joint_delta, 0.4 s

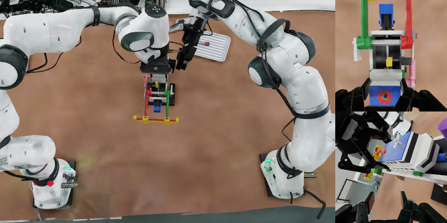R joints 40 42 -18 -76 57 68 -76, 398 -71 268, -82 38 -43, 55 30 -78, 56. L joints 5 31 -70 -102 28 110 113, 358 28 272, -5 0 -100, 9 100 -1, 61. Camera -271 20 1221, 43 -2 -90, -4 -100 0

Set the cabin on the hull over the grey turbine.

R499493492487496515490476 L514489487485486505494514
